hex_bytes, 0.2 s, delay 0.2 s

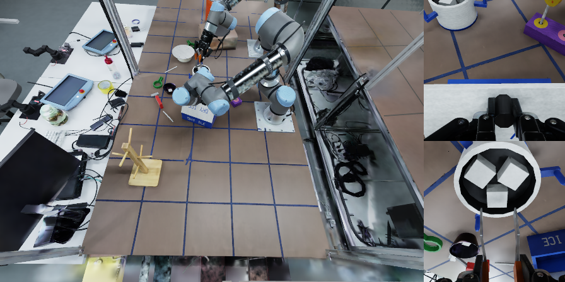R -44 815 1065, -36 82 -45, 78 0 -62, 43. L -30 832 719, 23 77 60, 93 0 -36, 21. Camera 1014, 5 88 47, 100 -5 0

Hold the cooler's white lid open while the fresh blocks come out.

8008008008008008008568338058897FB6C280EFFF
